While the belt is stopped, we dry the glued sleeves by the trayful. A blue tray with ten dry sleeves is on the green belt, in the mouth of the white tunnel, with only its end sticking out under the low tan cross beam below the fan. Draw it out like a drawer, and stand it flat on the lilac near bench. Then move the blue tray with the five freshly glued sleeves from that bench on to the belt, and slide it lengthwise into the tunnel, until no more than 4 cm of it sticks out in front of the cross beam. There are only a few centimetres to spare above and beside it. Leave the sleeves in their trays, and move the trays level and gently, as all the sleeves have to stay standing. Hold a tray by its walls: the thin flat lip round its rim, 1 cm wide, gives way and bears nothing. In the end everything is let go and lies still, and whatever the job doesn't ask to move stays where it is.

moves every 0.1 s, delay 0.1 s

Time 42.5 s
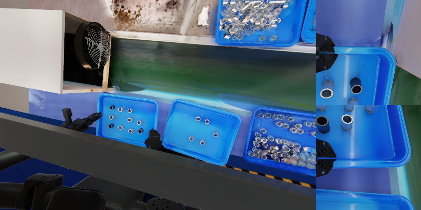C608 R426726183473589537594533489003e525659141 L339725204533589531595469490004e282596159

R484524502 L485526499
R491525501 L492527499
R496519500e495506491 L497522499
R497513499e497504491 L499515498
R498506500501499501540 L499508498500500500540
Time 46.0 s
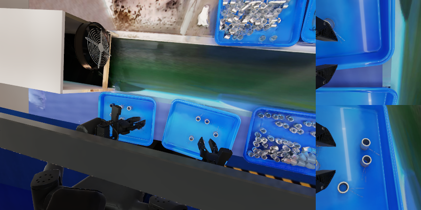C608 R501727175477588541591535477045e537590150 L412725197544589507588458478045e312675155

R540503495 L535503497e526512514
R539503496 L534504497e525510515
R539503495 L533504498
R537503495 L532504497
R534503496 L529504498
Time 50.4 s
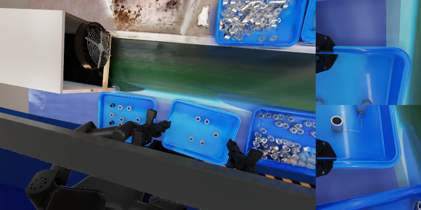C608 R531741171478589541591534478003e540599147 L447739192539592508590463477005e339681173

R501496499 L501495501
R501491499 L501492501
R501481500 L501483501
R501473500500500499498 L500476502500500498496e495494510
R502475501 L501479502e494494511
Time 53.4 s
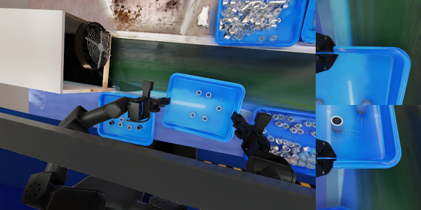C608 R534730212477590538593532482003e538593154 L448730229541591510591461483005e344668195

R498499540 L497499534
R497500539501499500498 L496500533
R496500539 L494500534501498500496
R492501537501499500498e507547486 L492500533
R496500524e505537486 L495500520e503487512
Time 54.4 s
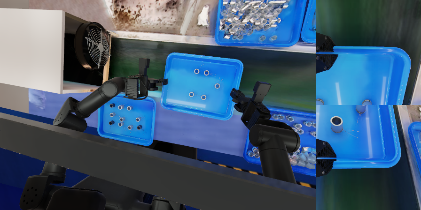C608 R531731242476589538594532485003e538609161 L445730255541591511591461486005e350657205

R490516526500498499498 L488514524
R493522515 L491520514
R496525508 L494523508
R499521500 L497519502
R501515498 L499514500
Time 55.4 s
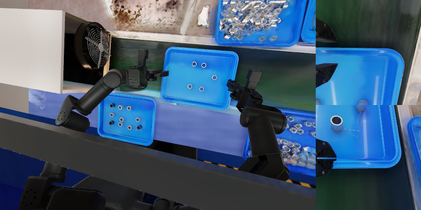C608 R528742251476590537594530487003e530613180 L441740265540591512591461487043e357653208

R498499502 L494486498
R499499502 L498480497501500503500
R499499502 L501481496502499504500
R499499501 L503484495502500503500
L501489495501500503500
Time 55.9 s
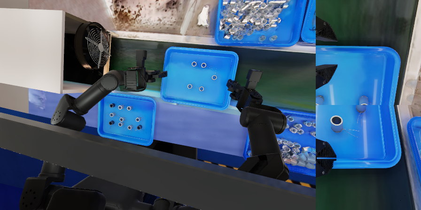C608 R528742251476590537594531487003e530613180 L439732265535592516593467487045e353652209

L501492495
L502493495500500501500
L500497497
L502498496500501501500
L501497496500500502500e500494503
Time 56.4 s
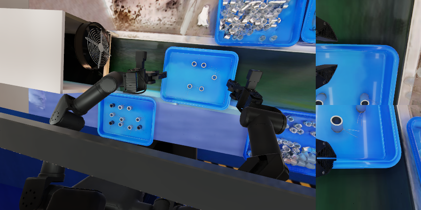C608 R528742251476590537594531487003e530613180 L439729264531593518595471487045e352651209

L502495496501500503500e500493504
L501495496501501504500
L501498496
L503500496
L502501496
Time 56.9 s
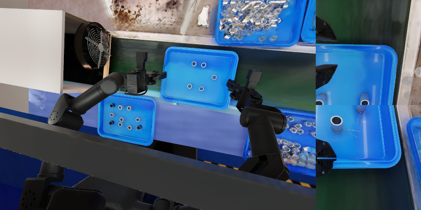C608 R527742252476590537594531487003e530613180 L439726264528594519596475487045e352650210

L502501496
L502502496
L502502496
L502501497
hold
hold
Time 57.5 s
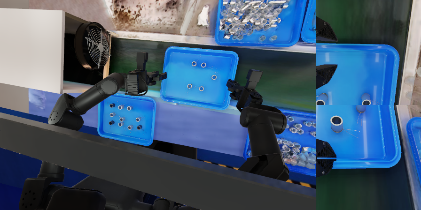C608 R527742252476590537594531487003e530613180 L440727263527594519596475487045e352650210

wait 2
R499499500 L498499496501500500500
R498498500 L496498491502499501500
R490497502 L488497480504499503500
R482497503500501499498 L485495470505499503500
R480497504 L487495469504500502500
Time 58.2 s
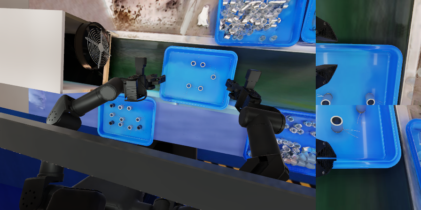C608 R525741252477590538594530486003e530612180 L437725258525594524597478486045e346652208

R473497507 L485496470504500502500
R467498510 L480496471505499502500
R463498511 L478497470505499502500
R464500509 L477498470504499501540
R465501508 L475499472504499500540
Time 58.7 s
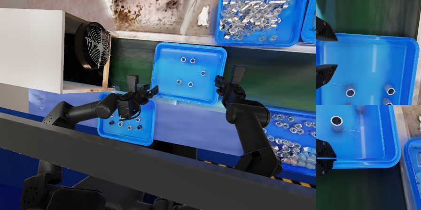C608 R512740257477590538594530486003e528611183 L427721244522592533597482486049e331657201

R462501507 L471500474504499499540
R461501507 L470500475504499499536
R463501505 L470500477504499499524
R462501504 L470501477504499498514
R462501502 L469501477504499498505
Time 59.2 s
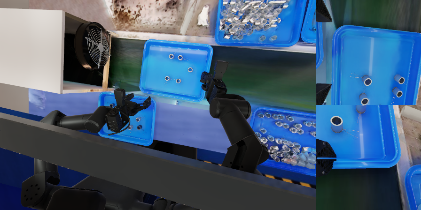C608 R494739262478590538594530486003e523612189 L413720234524588542597481486106e315658190

R462501501e492507508 L469502478503499498500e467489473
R462501501e491508508 L469501478503499498500
R461501502 L467500479504499499500
R461501502 L469501478504499499500
R462501501 L469497478503499498500
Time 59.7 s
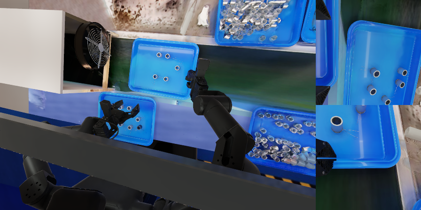C608 R476739265478590538594530486003e518614195 L398719225527583549596478486109e298652176

R463501501 L469492478503499498500
R464501501 L470490480503499499500
R467501501 L473486480502499499500
R470501501 L473481482502499500500
R474501501 L476480485502499500500
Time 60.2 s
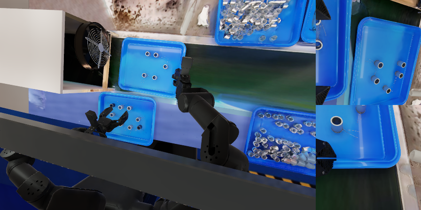C608 R460739267477590538594530486003e511616201 L383713217529579555596475486109e285639162

R471501501 L478480486502499499500
R467501502 L477479486502499499500
R462501503 L483487490
R462501503e481512509 L492495494
R463501503e481513508 L498499497
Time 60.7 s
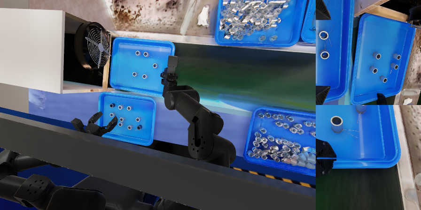C608 R444739269477590538594530486003e503618206 L374703212529576558595474486109e279623152

R463501502 L498501499
R462500502 L498501499
R462500503 L498501499
R462501504
R463501504
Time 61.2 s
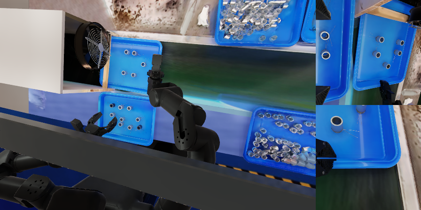C608 R427739272477590538594530486003e492623210 L373703211529576558596474486109e279622151

R463500503500499502498
R463500503500499503498
R462501503501500504498e483517500
R461501503501500505498e484519498
R462502501500500506498
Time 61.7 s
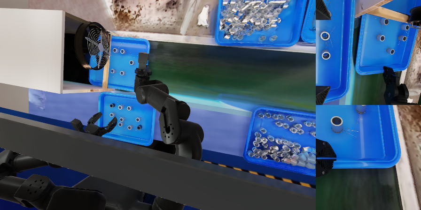C608 R409739275473588539593534486003e481628213 L373703211529576558596474486109e279622151

R462500502500499505498
R462500502500499505498
R462500503501499505498e480518496
R465501502501500504498e481519495
R468503500500501504498
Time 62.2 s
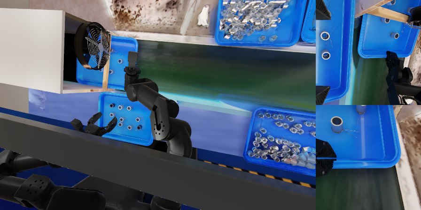C608 R391739277466585540590542487004e471635212 L373703211529576558596474486109e279622151

R475503500
R481502500
R490500500500499500518
R496498499500499501518e503508497
R505492498503498504514e522507498
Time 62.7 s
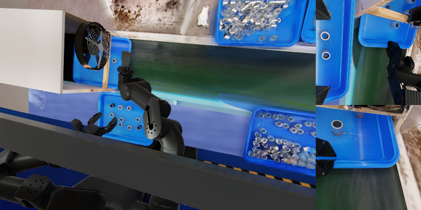C608 R381738279463584540589545488011e466639211 L373703211529576558596474486109e279622151

R512490495504497507505
R517493491507494509481
R519495492510493512480
R519508489509493512488
R516519487509493512500
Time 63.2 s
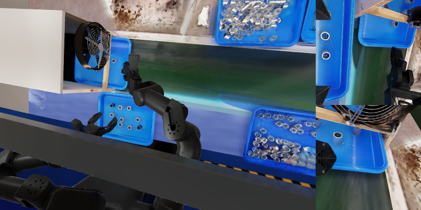C608 R386732278446569548580560503000e480641209 L373703211529576558596474486109e279622151

R505522488507495509500e510525486
R499525490504497506500
R490515495502498503500
R489510496
R482505498
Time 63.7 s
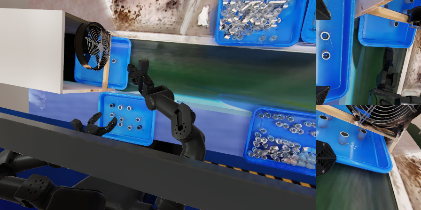C608 R386738276434555551571569515000e483649204 L373703211529576558596474486109e279622151

R479505499
R473506497
R470507495
R468508494
R469508494e472512493
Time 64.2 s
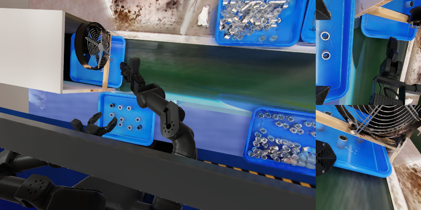C608 R374737279435555552570569516000e473651205 L373703211529576558596474486109e279622151

R474509494e477512492
R479509495
R488508493
R495507492
R508503491
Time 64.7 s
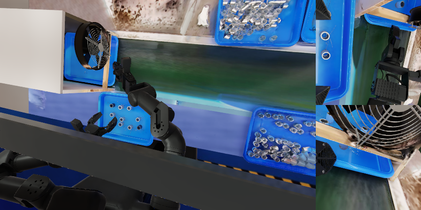C608 R363737280434555552570569516000e464653204 L373703211529576558596474486109e279622151

R516498489498500499500
R524488489497502498500
R527481489496503497500e540494501
R521481489497503498500e534496499
R521481489496504498540
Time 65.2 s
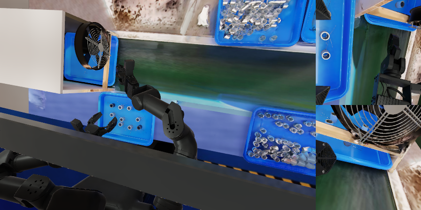C608 R373731276438559552573568510000e477651204 L373703211529576558596474486109e279622151

R522480483495504497540
R524474487496505497540
R514484491497503498540
R511487491497503498540
R514487490497503497540
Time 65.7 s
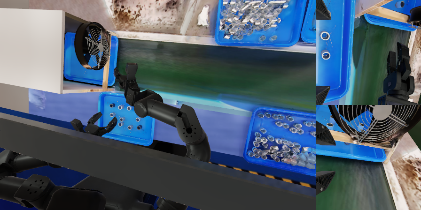C608 R382721270444565552576565499056e489646204 L373703211529576558596474486109e279622151

R514486491497503498540
R512489493497503498532
R509492494498502498520
R507494495499501499509
R506496495
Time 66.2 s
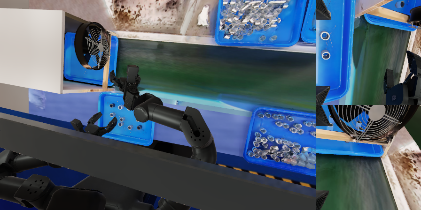C608 R388715267449568552577563492107e494643203 L373703211529576558596474486109e279622151

R506498495499501499500
R505498496
R504498496498500498500
R505498496
R504497497499501499500
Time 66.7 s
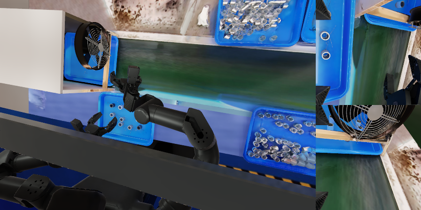C608 R390712266450570551578562490109e497642203 L373703211529576558596474486109e279622151

R504500496
R501502497
R501504497
R501504497
R501503498
R501504498
R501503498
R501503498
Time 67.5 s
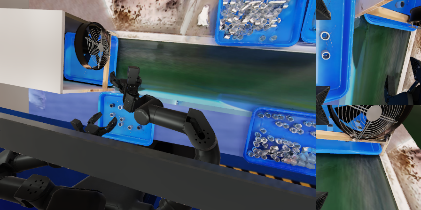C608 R391711265451570552578562489109e497642202 L373703211529576558596474486109e279622151

R500502499
hold
hold
hold
hold
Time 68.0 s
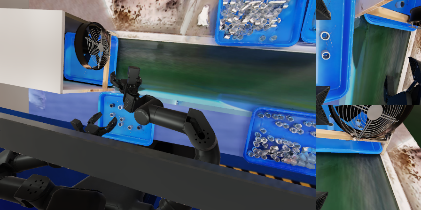C608 R391712265451571551578562489109e497642202 L373703211529576558596474486109e279622151

hold
hold
hold
hold
hold
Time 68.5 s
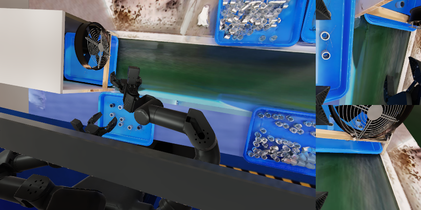C608 R391712265451571551578562489109e497642202 L373703211529576558596474486109e279622151

hold
hold
hold
hold
hold
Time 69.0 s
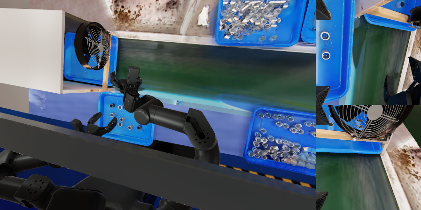C608 R391712265451571551578562489109e497642202 L373703211529576558596474486109e279622151

done
